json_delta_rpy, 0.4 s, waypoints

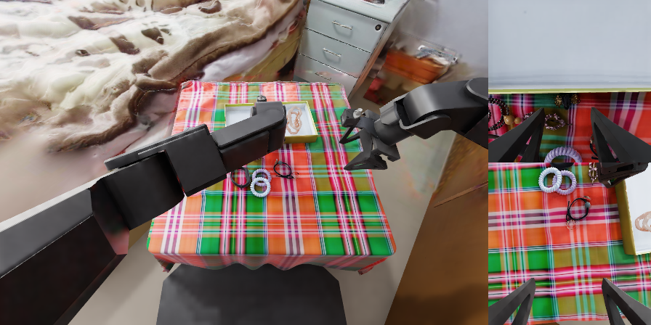R 491 -216 141, 4 43 -90, 100 -8 1, 71. L 589 -28 33, 19 1 -98, 6 -100 1, 49. Base. Camera 217 25 568, 50 0 -86, 0 -100 0

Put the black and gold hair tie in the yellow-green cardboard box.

{"right": {"position": {"x": 0.0, "y": 0.0, "z": 0.1}, "grip": 0.72}, "left": {"position": {"x": 14.1, "y": 9.5, "z": -11.1}, "rotation": {"roll": 1.3, "pitch": -1.8, "yaw": -0.3}}}
